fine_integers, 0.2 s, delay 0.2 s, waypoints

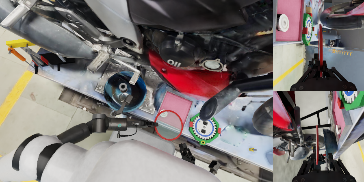R 179 -163 90, 74 67 2, -8 11 -99, 29. L 221 -13 119, 38 -91 -19, 9 -17 98, 5. Camera 106 39 904, 28 12 -95, 38 -92 0
17938,-16314,8951,-13955,7391,-5566,2949,22073,-1253,11942,17320,3577,2745,490

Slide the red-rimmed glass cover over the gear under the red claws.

17508,-15791,8554,-13396,7223,-5136,2896,23341,-3058,10628,17569,2601,1844,0
